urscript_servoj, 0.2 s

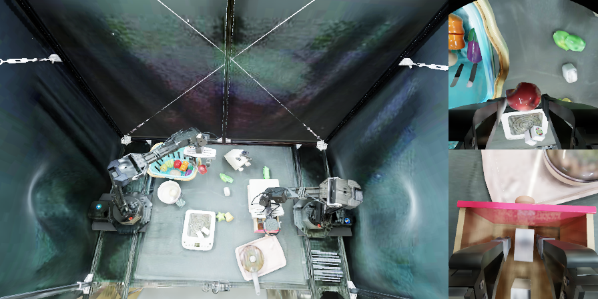R joints -13 1 45 35 61 -129, -51 -220 49, -52 -9 -85, -10 99 -5, 30. L joints 38 18 -9 -16 89 -44, 200 109 172, -30 -6 -95, -11 -99 10, 43. Camera -208 12 1220, 44 -1 -90, 2 -100 2
servoj([-0.2230, 0.0184, 0.7785, 0.6051, 1.0677, -2.2434]) # right
rq_move(123) # right
servoj([0.6647, 0.3127, -0.1601, -0.2768, 1.5562, -0.7749]) # left
rq_move(67) # left

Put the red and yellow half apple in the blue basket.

rq_move(124) # right
servoj([0.7679, 0.1104, -0.0066, -0.1929, 1.5609, -0.7014]) # left
rq_move(255) # left
